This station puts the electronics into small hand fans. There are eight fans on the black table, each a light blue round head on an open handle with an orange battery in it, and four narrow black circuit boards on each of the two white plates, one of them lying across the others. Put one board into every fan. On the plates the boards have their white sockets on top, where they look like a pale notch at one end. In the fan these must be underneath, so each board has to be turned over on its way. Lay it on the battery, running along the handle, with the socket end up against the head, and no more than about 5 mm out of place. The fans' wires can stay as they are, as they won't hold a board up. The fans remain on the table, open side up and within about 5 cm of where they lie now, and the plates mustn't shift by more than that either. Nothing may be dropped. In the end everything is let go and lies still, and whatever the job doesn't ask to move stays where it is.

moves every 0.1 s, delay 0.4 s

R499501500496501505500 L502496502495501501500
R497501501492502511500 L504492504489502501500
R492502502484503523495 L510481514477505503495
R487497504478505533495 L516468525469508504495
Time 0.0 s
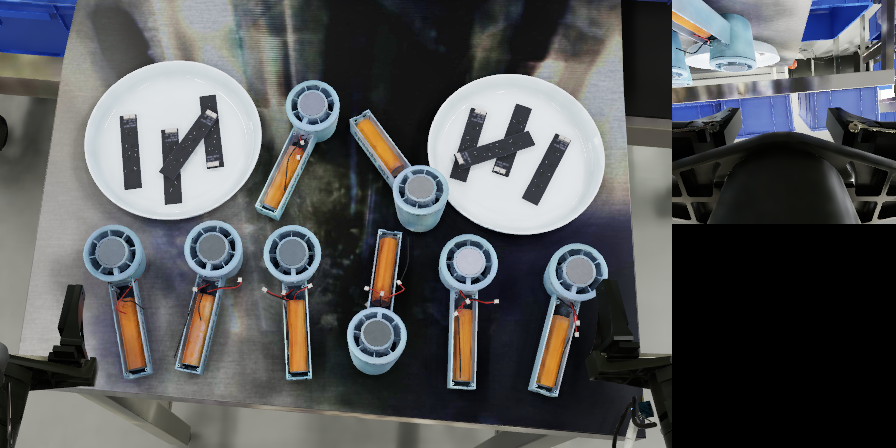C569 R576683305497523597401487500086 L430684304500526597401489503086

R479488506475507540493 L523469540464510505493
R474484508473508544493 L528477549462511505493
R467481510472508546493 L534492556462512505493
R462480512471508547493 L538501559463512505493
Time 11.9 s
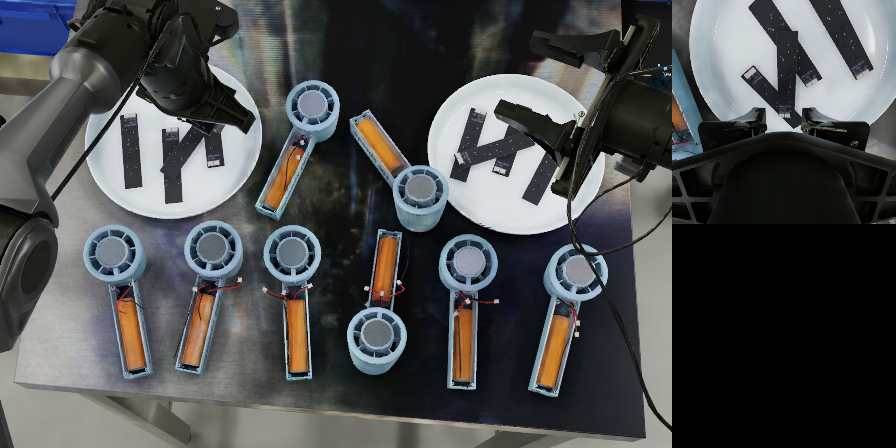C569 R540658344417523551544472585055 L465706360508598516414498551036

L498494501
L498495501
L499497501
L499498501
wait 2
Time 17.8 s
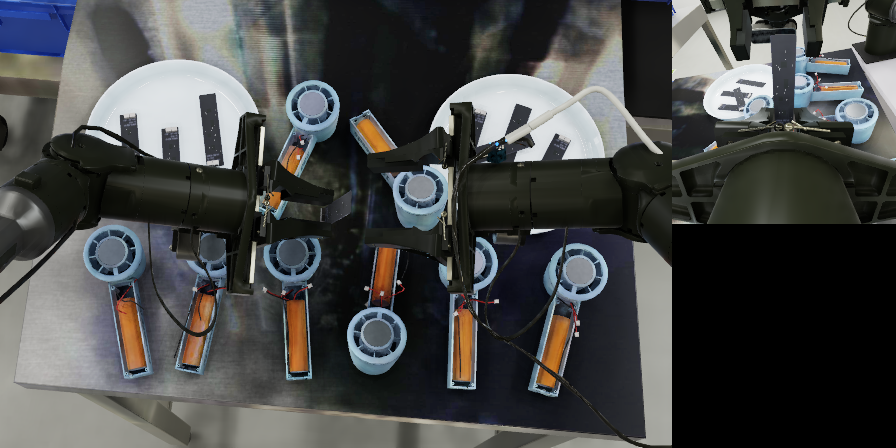C569 R508670319405530507503484599054 L500681322590543502492520402019

R500503498 L509495493492502492500
R500502499 L509495494492502492500
L509495493492502492500
L509495493492502492500
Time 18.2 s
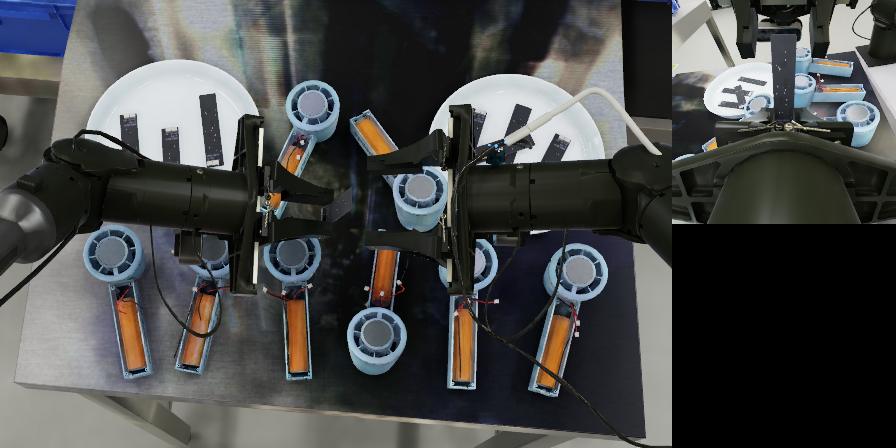C569 R508670318405531507502485599054 L500682322590543504496517402019

L509495494493502492500
L509495493493502492500
L509495493493502492500
L509495494493502492500
L509495494493502492500
L509495493493502492500
L509495493493502492500
L509495493493502492500
L509494494493502492500
L509495494493502492500
L508494493494502493500
L507494492494503493500
L507493492494503493500
L507493492495503493500
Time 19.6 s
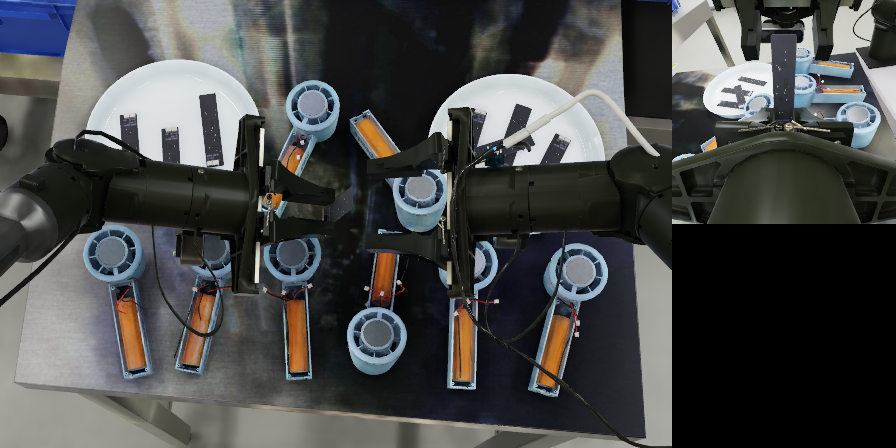C569 R508671318405532507502485599054 L500682323591542504497516401019

L506494493495503493500
L506494493495502493500
R497499502501499502500 L506493493495502493500
R494497503502498503500 L506493493495503494500
R489499504504498504500 L506493493495503494500
R485498505505498505500 L506493493495503494500
R485496505504498505500 L506493493495503494500
R486495505504499504500 L506493493496503494500
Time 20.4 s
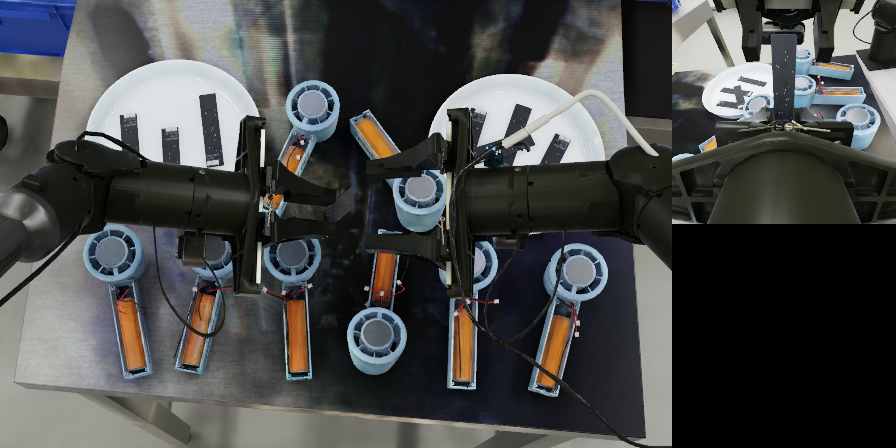C569 R508672318406532506501486599054 L500682322591542503497515401019

R490493504503499503495 L506493493496503494500
R494492504503500503495 L506493493496503494500
R496491504503500503493 L506493493496503494500
R497491503503500503493 L506493493496503494500
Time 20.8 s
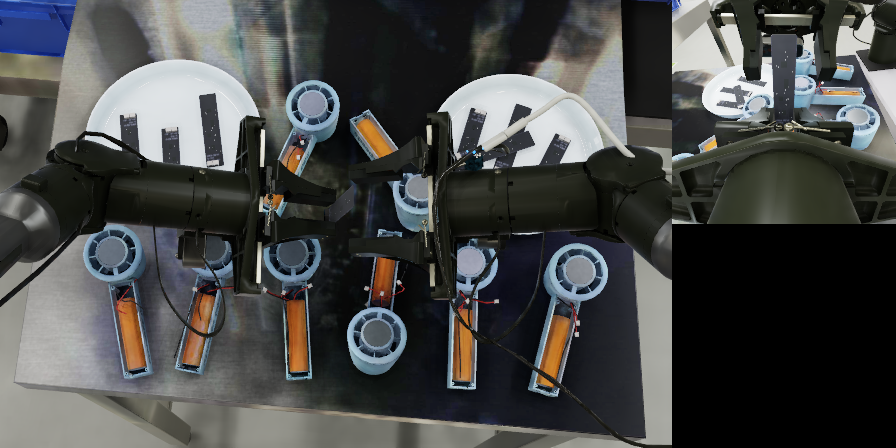C569 R504674318405530504499485599054 L500682322591542503497514401019

R497491503503500502493 L506494494496502494500
R498491503503500502493 L504496496497502496500
R498491503503500502493 L503498498498501498500
R498491503503500502493 L502499498
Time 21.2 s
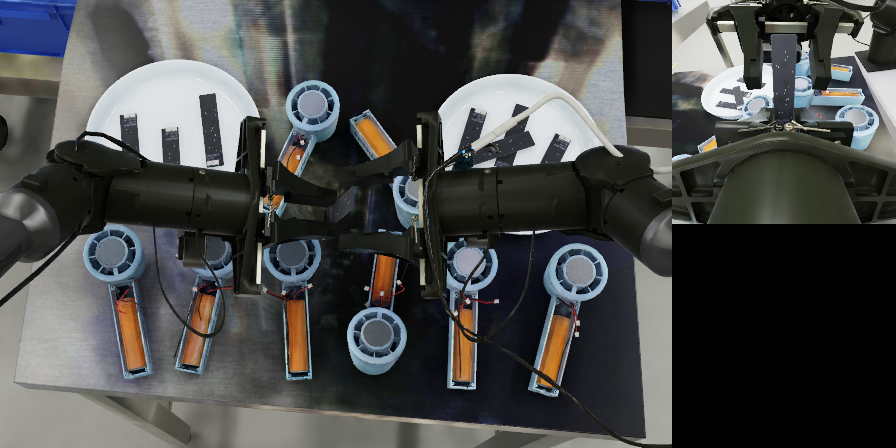C569 R502675318404529503499484599047 L501682322591541502497514401019

R498491503503500502493 L501498499
R498491503503500502493 L501498499
R498490502503500503493 L501498499
R498490502503500503493 L501498499
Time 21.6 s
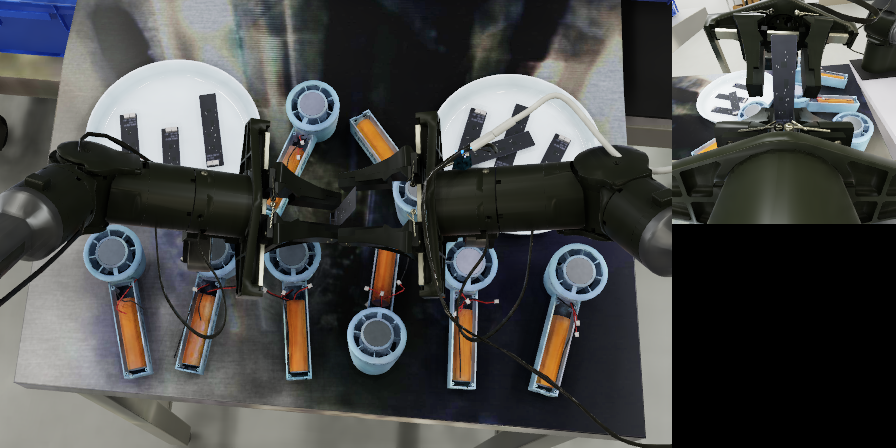C569 R502675318404529503499484599036 L502681321592538500496512401019

R499491502503500502493 L501498499
R499491502502500502493 L501498499
R499491502502500502493 L501499499
R499491502502500502493 L501499499
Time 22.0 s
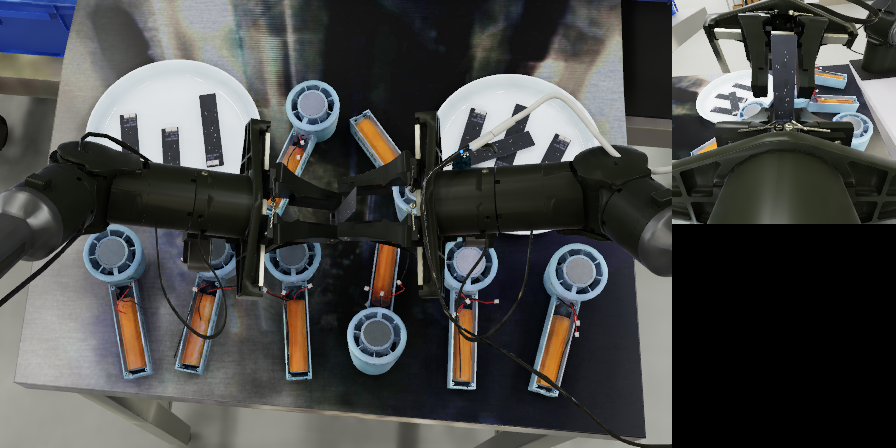C569 R502675319405529504499484599026 L502681321592538500496511401019

R499491502503500502495 L501499498
R499491503503500502495 L501499499
R499491502503500502507 L501499499
R499491502503500502500 L501499499
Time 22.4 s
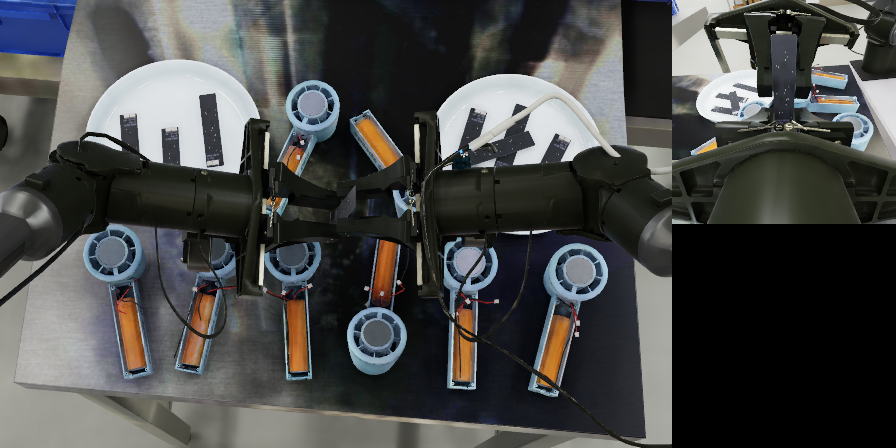C569 R502675318404529504499484599020 L502681321593538501496511401019

R499492502503500502500 L501499499
R499492502503500502500 L501499499
R499491502503500502500 L501499498
R499491502503500502500 L501499498
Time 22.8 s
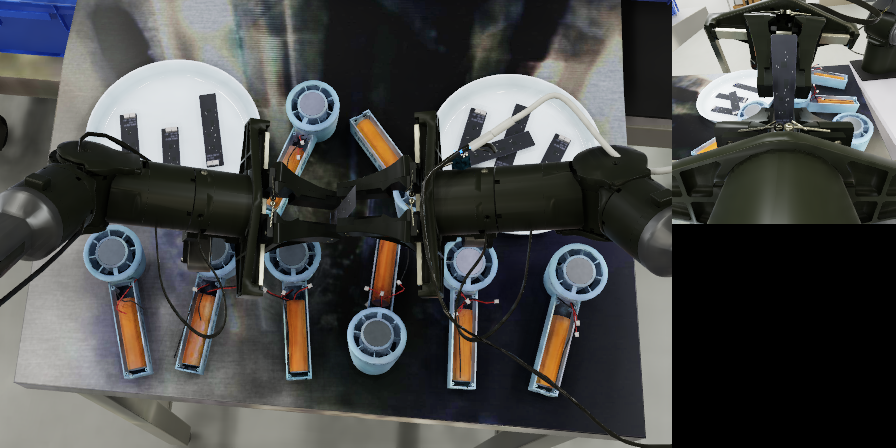C569 R502675318404529504499484599020 L502681321593538501496511401019

R499491502503500502500 L501499499
R499492502503500502500 L501499498
R499491502503499502500 L501499498
R499492502503499502500 L501499498
R499492502503500502500 L501499498
R499492502503500502500 L501499498
R499492502503499502500 L501499498
R499492502503499502500 L501499499
R499492502503500502500
R499492502503500502500 L501499498500500499518
R499492502503499502500 L501499499500500499518
R499492502502500502500 L500500499500500500510
R500494501 L498502503
R500495500 L498502503
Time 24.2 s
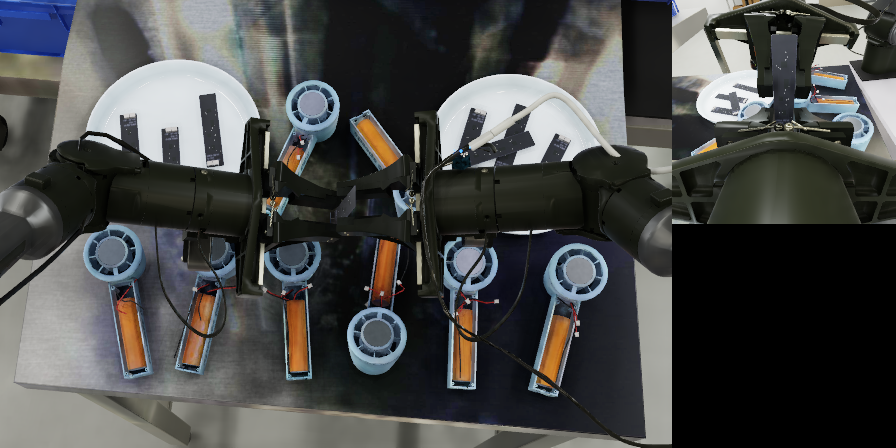C569 R502675319404529504499484599020 L502681321593537500496511401022

R500494500 L498502503
R500495500 L498503503
R500495500 L498502503
R500494500 L498502503
R501494500 L498502503
R504495492500498499500 L493501506503499503500
R506497485500496497500 L489500510506498505500
R506499464500490492500 L480504519514500512500
R506503445501484487500 L472509527521501518500
R509510428502479481500 L462517543530502527500
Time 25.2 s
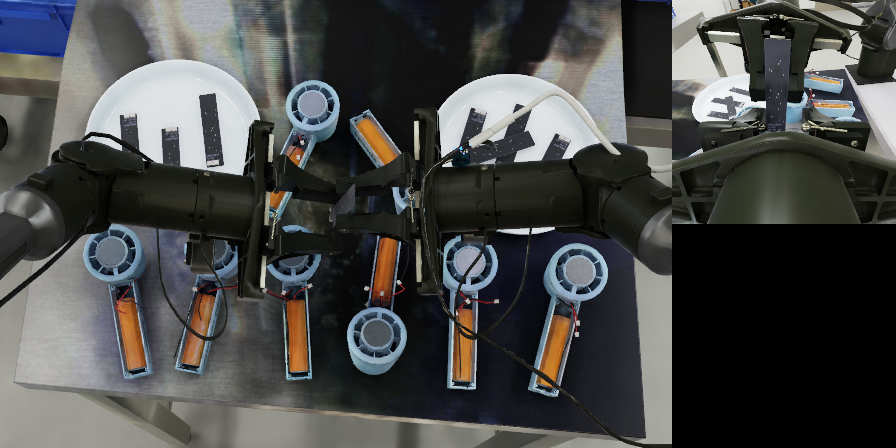C569 R501674319404529504499483599019 L503680320593536498494510401036

R512516419504476476500 L456523554537503534500
R521524428508478471500 L450523559541507538495
R528531441513481469500 L446522559541510540495
R536535466521484467500 L445523550538517541500
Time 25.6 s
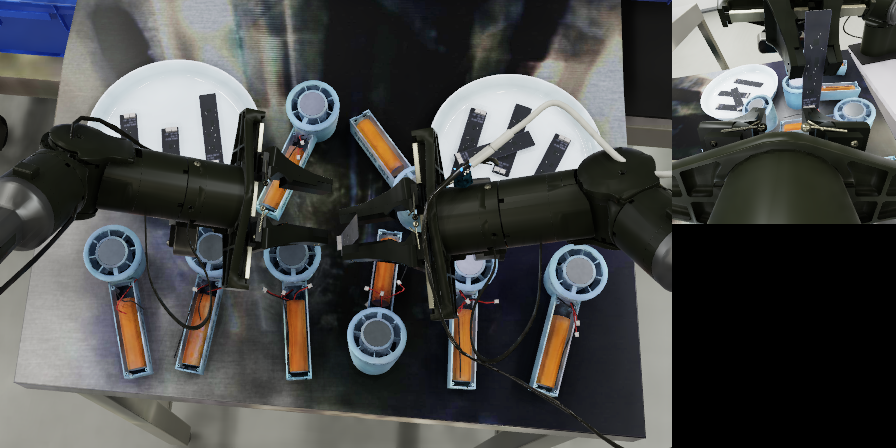C569 R503673311407536497490482598019 L499681322590543499490518402036

R540538487528486466500 L445524543535522542500
R541535514537487466500 L442524541532525544500
R539529534543486468500 L438522543530526545500
R533525544546483470500 L431519548528527545500
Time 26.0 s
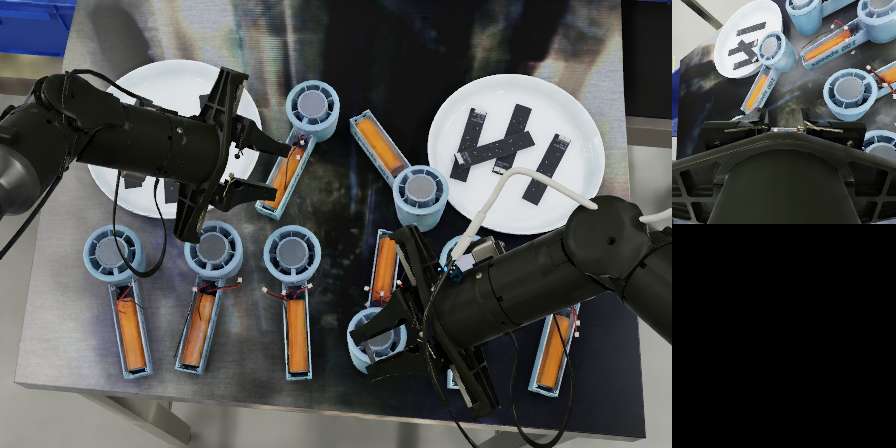C569 R508677286424560477458481589019 L487687336571570511468546417032

R528523546546480472500 L427516553527528546500
R520521541544475473500 L431510554524527542500
R514521536542470473500 L437504553523525538500
R506519530538468475500 L453497546520520528500
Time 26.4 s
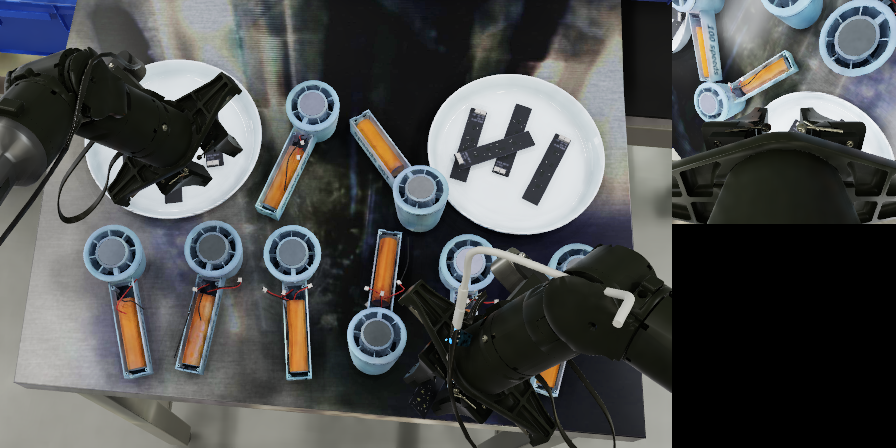C569 R522688280458590486431479570019 L472696342541590514427541446032

R499516526535467478500 L465492541517515520500
R494509522527474485500 L479488535516511512500
R491505520521479490500 L487486531515508507500
R490501518515486495500 L491486529514507505500
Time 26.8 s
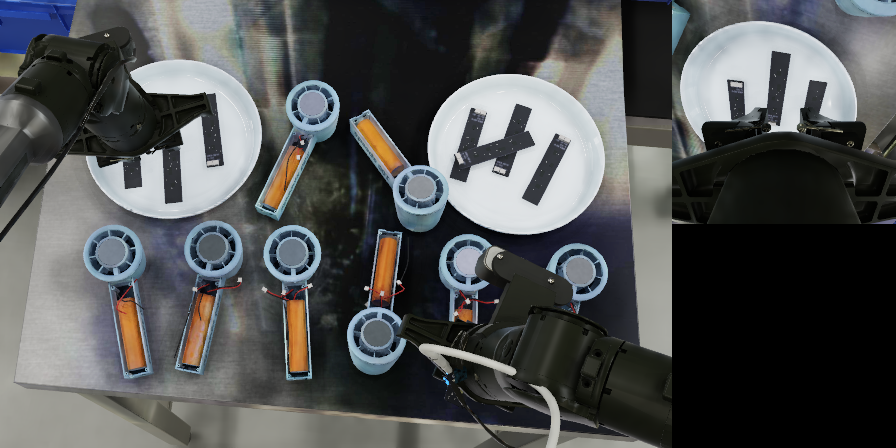C569 R533695289493598521407486534019 L451706350502598519403506478032

R491500516512490498500 L493486528514506504500
R492500515510492499500 L493486528514506504500
R492500515509493499500 L493486527514506503500
R492499515508493499500 L493486527514506503500
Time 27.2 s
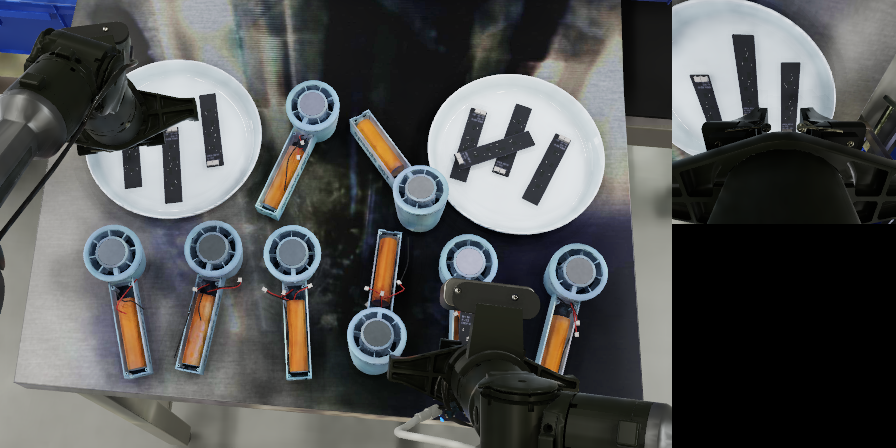C569 R534698291502592540401498510019 L446707353493598521401496485032

R492499515508493499500 L493486527514506503500
R492499516508493499500 L493486527514505503500
R492499516508493499500 L493486527514505503500
R492499515508493499500 L494486527514505503500
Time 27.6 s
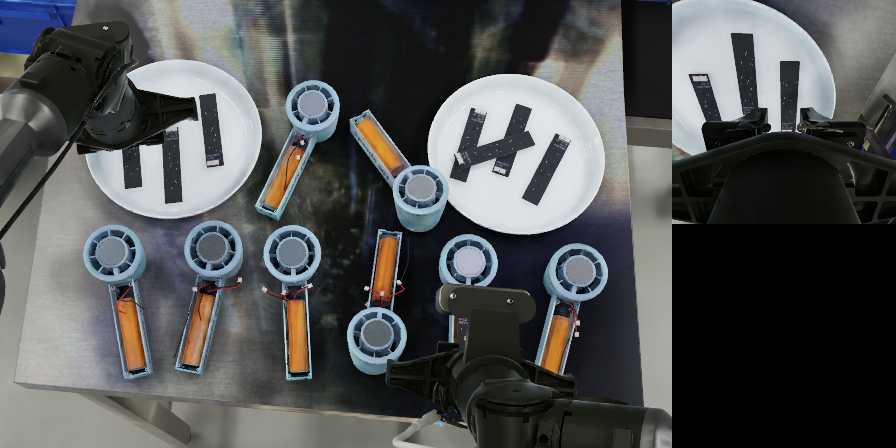C569 R534699291502591542400498508019 L445707353493598521401496486032

R491499515508493499500 L493486527514505503500
R492499515508493500500 L493486527514505503500
R492499516508493500500 L493486527514505503500
R492498516508493500500 L493486527514505503500
R491498515508493500500 L493486527514505503500
R491498515508492500500 L495487525513505502500
R491498515508492500500 L498488521511504501500
R491498515508493500500 L501490516509503500500
R491498515508493500500 L502491513507502500500
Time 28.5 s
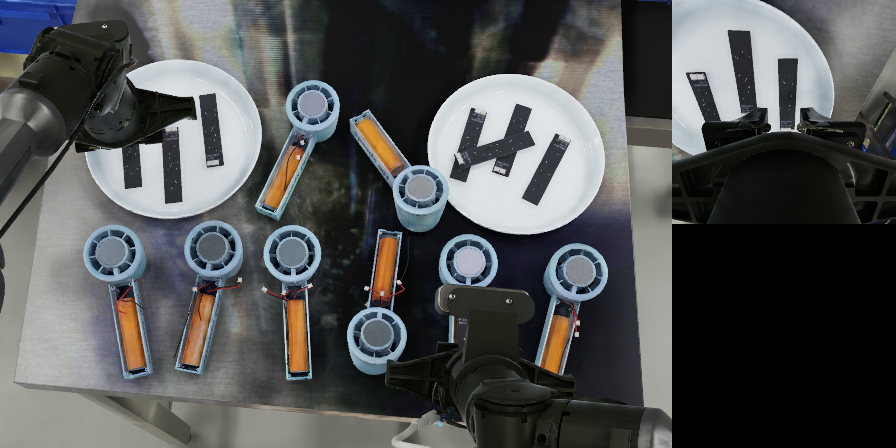C569 R534699291502591541400499508019 L445707354492597523401495487032

R492498515508493500500 L502491512507502500500
R491498515508493500500 L502491512507502500500
R491498515508493500500 L502492512507502500500
R492498515508493500500 L502492511507502499500
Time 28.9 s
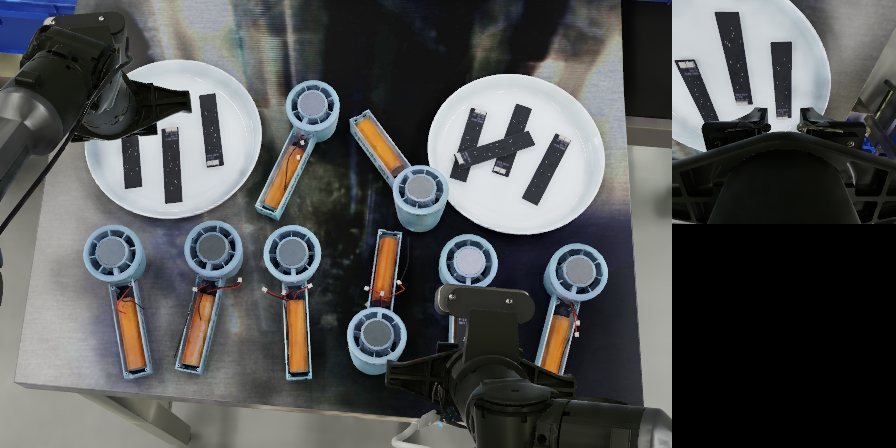C569 R534699291502591541400499508019 L443706357491596527401494489032

R492498515508493500500 L503492511507501499500
R492499515508493500500 L503492511506501499500
R492499515508493500500 L503492511506501499500
R492498515508493500500 L502492511506501499500
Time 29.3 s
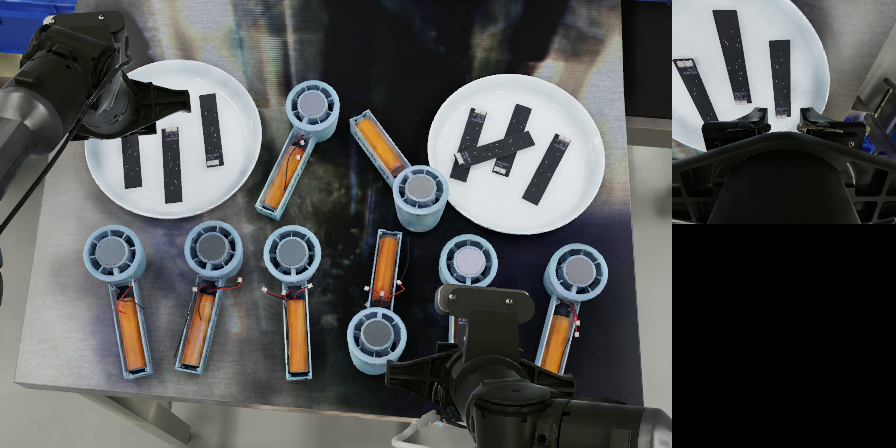C569 R534699291502591541400499508019 L443706357491596527401494489032

R492498515508493500500 L502493510506501499500
R492498515508493500500 L502493510506501499500
R492498515508493500500 L502493510506501499500
R492498515508493500500 L502493510506501499500
R493499514508493499500 L502493510506501499500
R495499512507495499500 L502494509505501500500
R497498509505497499500 L501495506504501500500
R498498507504498499500 L501497504
R498497507504498499500 L501497503
R499497507504498500500 L501498502
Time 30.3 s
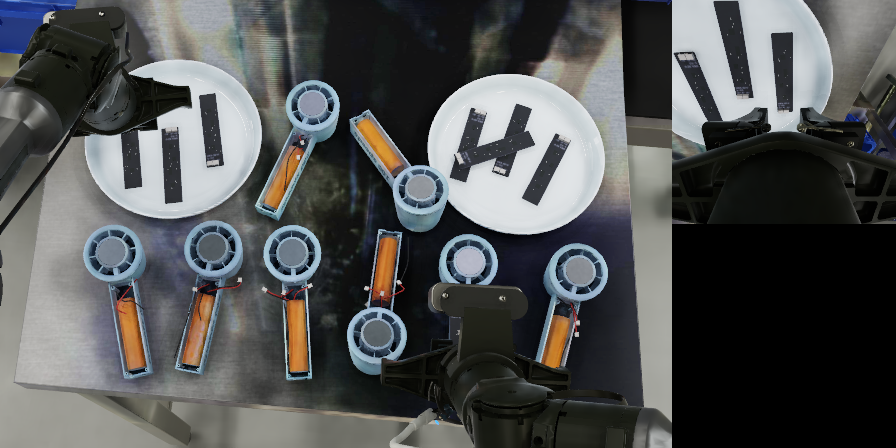C569 R532699293500590545400498504019 L444705358492595530401495489032

R499497507504498500500 L501498502
R499497507504498500500 L501498502
R498497507504498500500 L501498502
R498496507504498500500 L501498502
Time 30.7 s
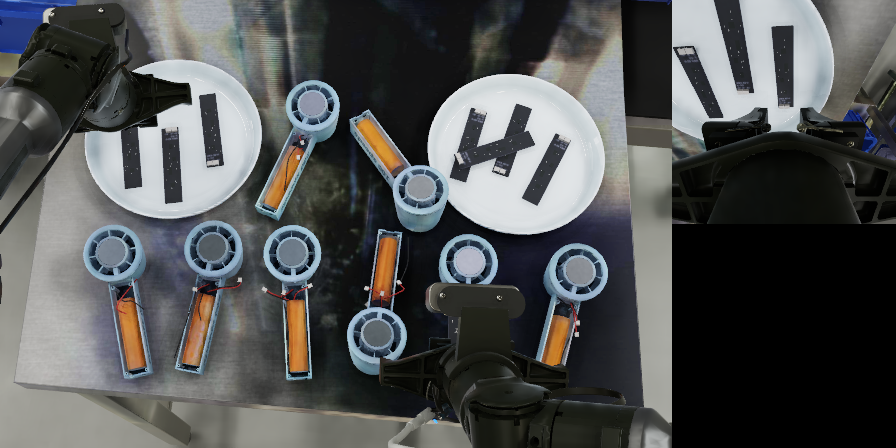C569 R532699293500589545400499504019 L444704359492594532401495490032

R498496507504498500500 L501498501
R498496507504498500500 L501498501
R499497507504498500500
R499496507504498500500
R499497505503498500500
R499498504
R499498504
R499498504
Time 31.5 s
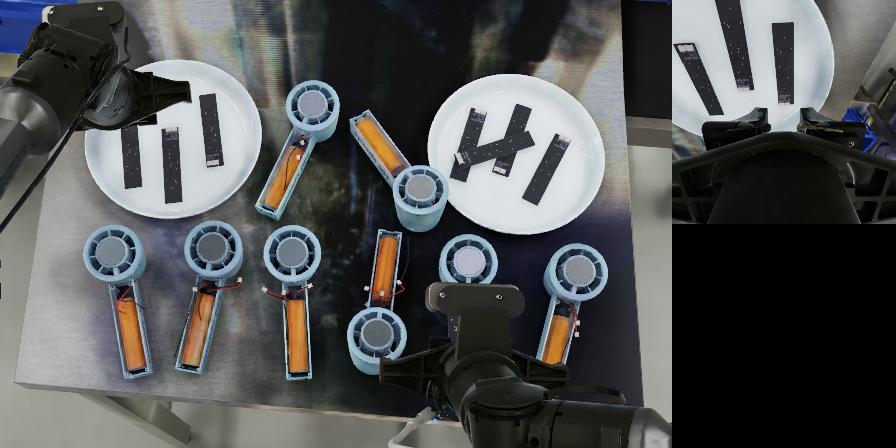C569 R532699294500589546400499503019 L444704360492594533401495490032

R499498504
R499498504
R500498504
R500499502
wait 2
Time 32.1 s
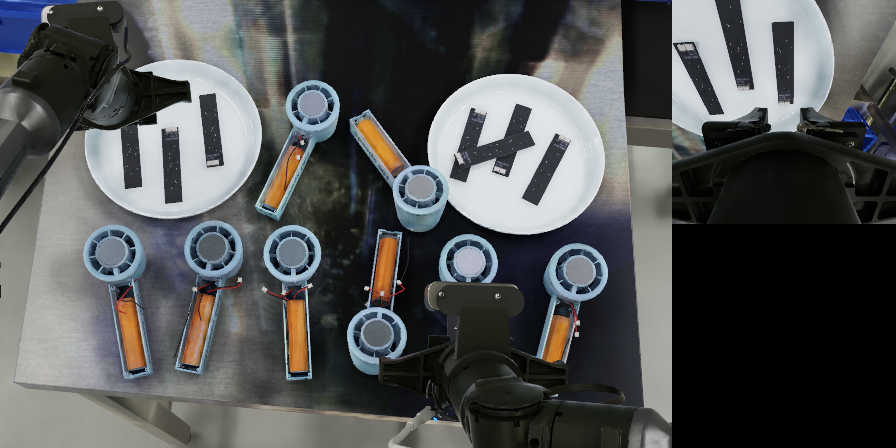C569 R532699294500588547400498502019 L444703360492594533401495489032

hold
hold
hold
hold
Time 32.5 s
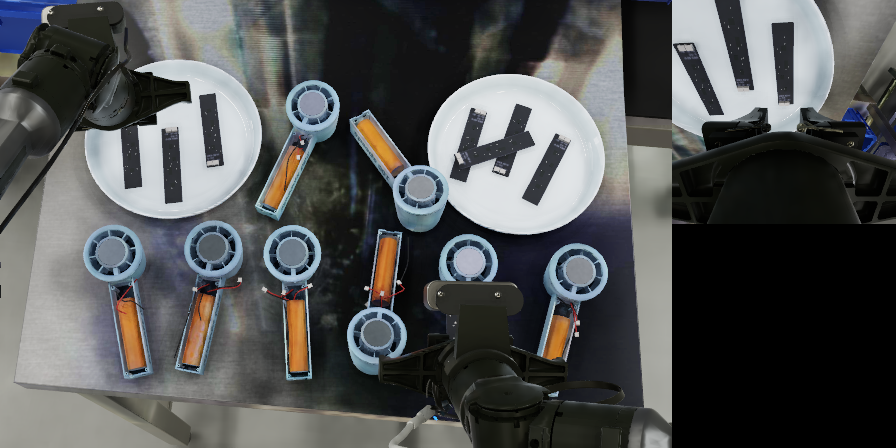C569 R531699295499588548400499501019 L444704360492594533401495489032

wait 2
R502502500498501499490 L500507497498499499500
R505506499497502499490 L501513494496498499500
R507510499495502498490 L501520490493497498500
R510514499494503498490 L501525487492496498500
R508513501495502498490 L501527486491496498500
R505511503496502498490 L501527487492497498500
R502508504 L501523491495498499500
R501507505498500499490 L500520494496499500500
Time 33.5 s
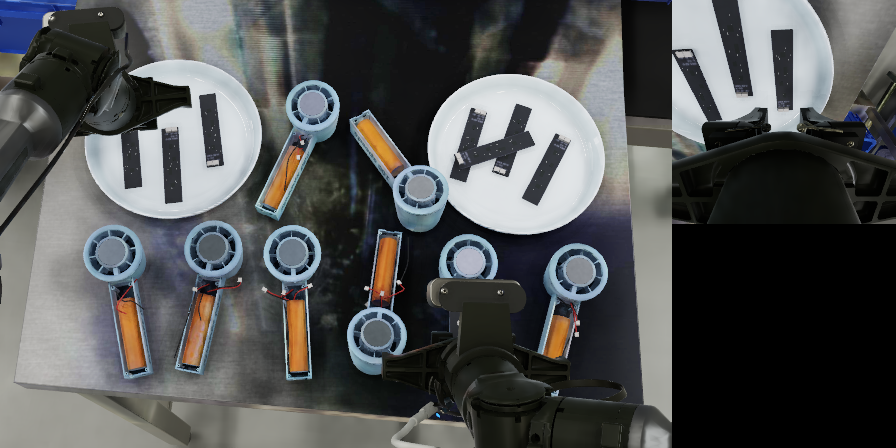C569 R533700295501589546400499503019 L443706358492595531401495489032

R500506503 L500516496
R500507502 L500513497
R501506501499501500490 L499511497
R501506501 L499511496
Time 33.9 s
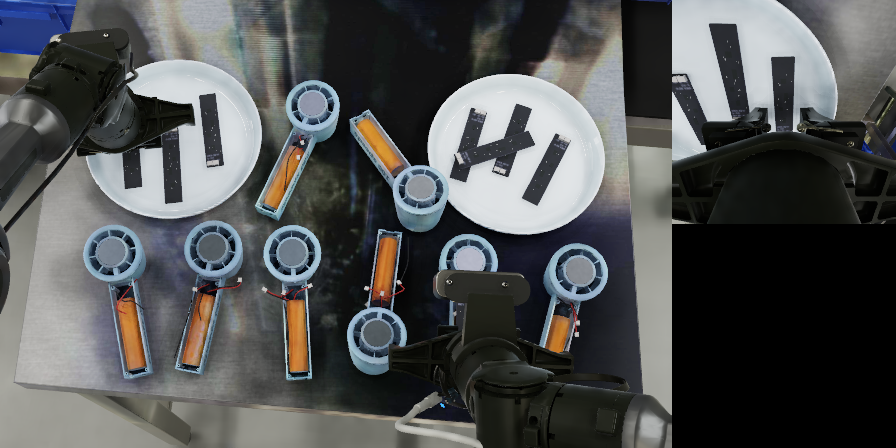C569 R534702297502590544400500505019 L444712355492596525401495487032

R501505501499501500514 L499511495497500500469
R501505501499501499511 L499512495497500500469
R501504501499501499506 L499512494496500500483
R501504500 L499512494496500501483
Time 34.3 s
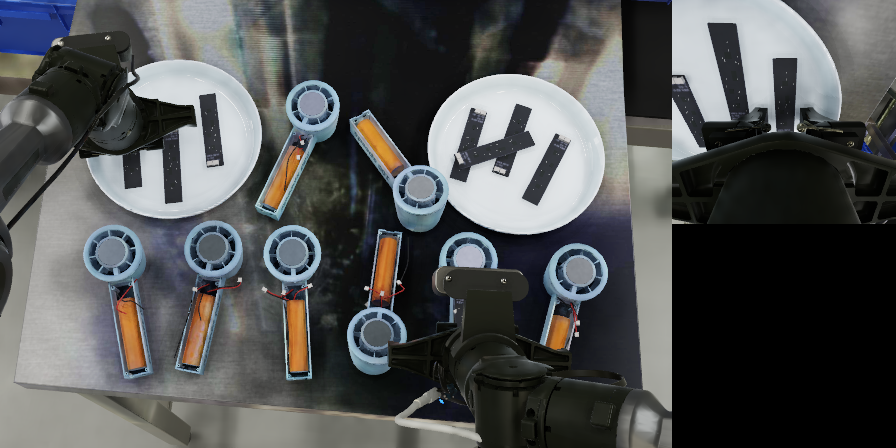C569 R534704298502590544400500505019 L444713356492596526401496486032

R499498499 L499512494496499501483
R498493497499500501500 L499512493496499500490
R498486495 L498512493496500500490
R498480493 L498512494496500501490
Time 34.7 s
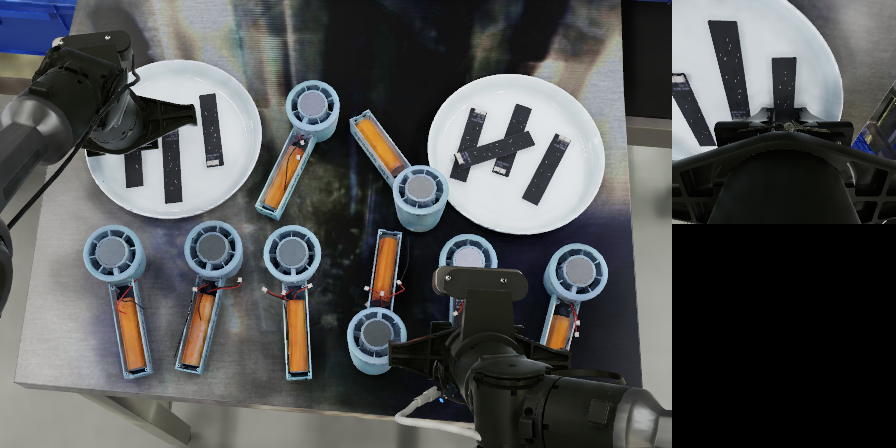C569 R535704298502590544400500505029 L444713356493596526401496486018

R498481492 L499512493496500501490
R498485493 L499512493496500501490
R499491495 L498512493496500501490
R498494496 L498512493496500501490
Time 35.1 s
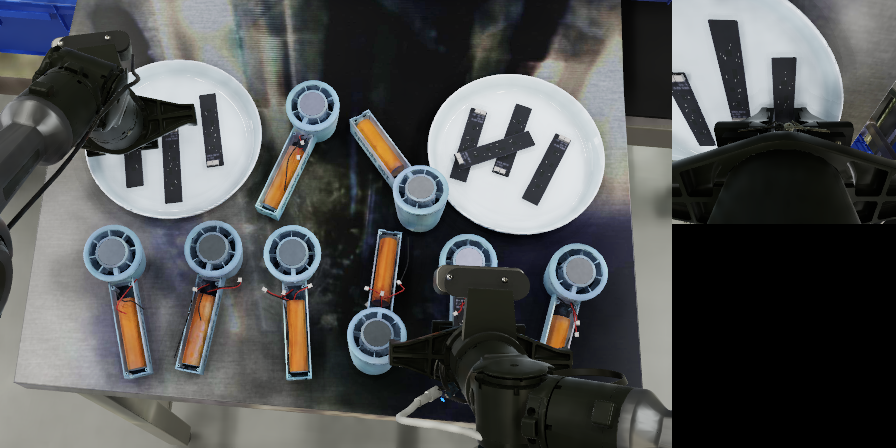C569 R535703298502590544400500505029 L444713356492596526401496486018

R498496497 L498512493496500501490
R498496497 L498512493496500501490
R498497497 L498512493496500501490
R498497497 L498512493496500501490
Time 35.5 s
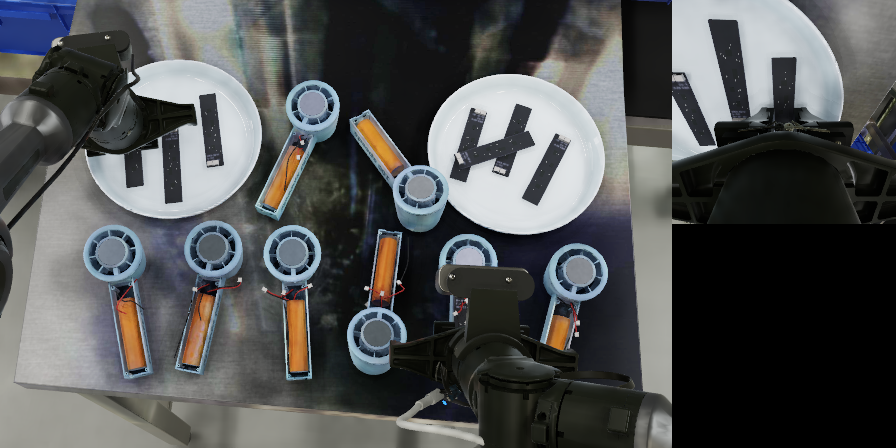C569 R534699297502590544400500505029 L444713356492596527401496486018

R498497497 L498512493496500501490
R498497497 L498512493496500500490
R498497497 L498512493496500500490
R498497498 L499512493496500501490
R499498499 L499512493496500501490
L499512493495500501490
L498512493495500501490
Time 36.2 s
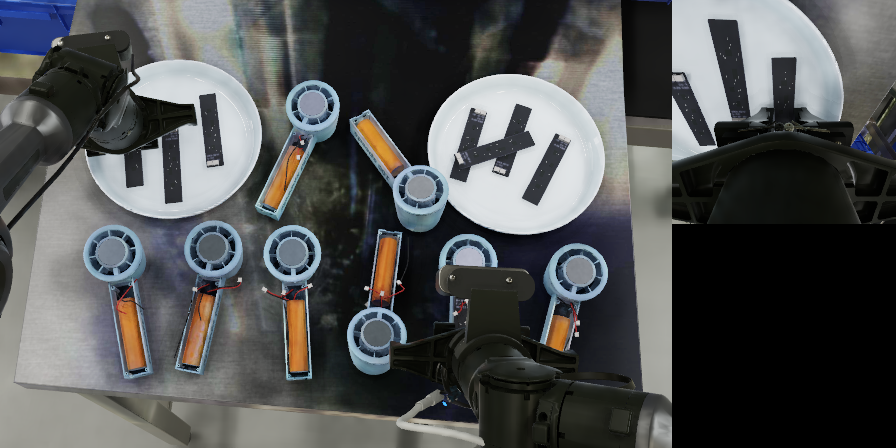C569 R534699296502590544400500505029 L444713356492596527401496486018

L498512493496500501490
R502501496495504501500 L499502495497500500507
R505502493491508502500 L500492497
R505502481479517507525 L508484494497498495500
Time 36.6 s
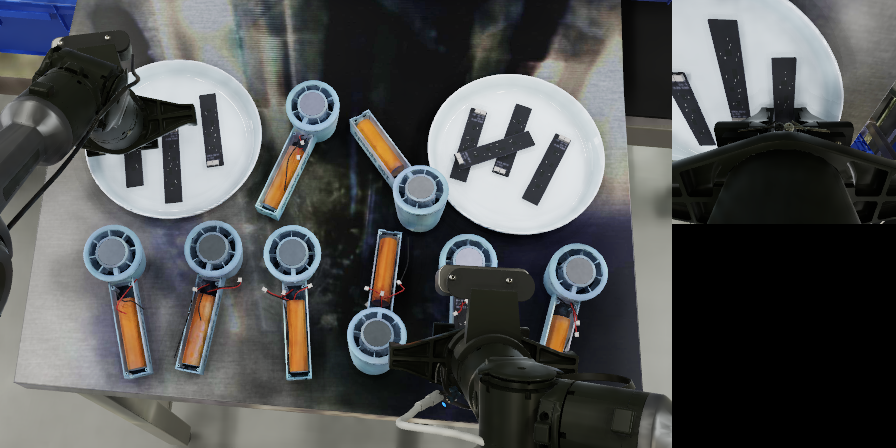C569 R534698296502590543400500505029 L444713356492596527401496486018

R504501472469524511525 L516475493498496491500
R494496468462528518513 L537470488497488479500
R484490469460529523500 L553470483495482470500
R474486484463531529500 L568469475490477460500
R468483498466533531500 L579467469486475455500
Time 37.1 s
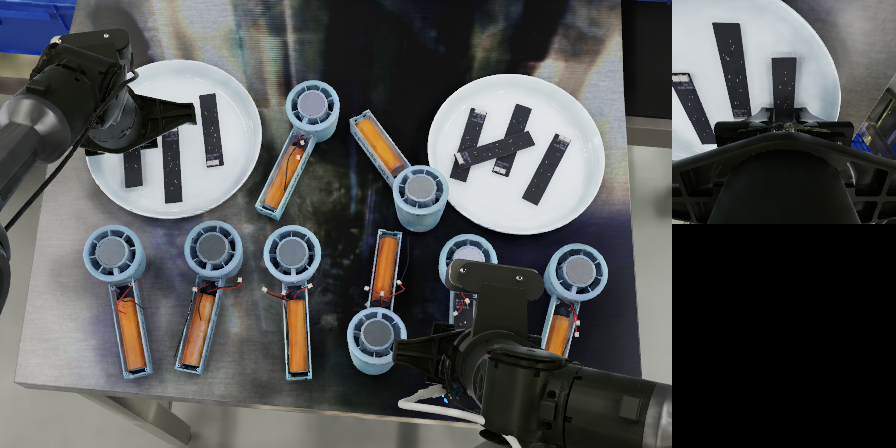C569 R536699292502595530402497517047 L445711355494596525401498485019

R467481520472536534500 L580467457477475454500
R468480536476539535500 L579469447470477454500
R465472545479537538500 L575466441463480455500
R460464549481535541500 L572461439460483455500
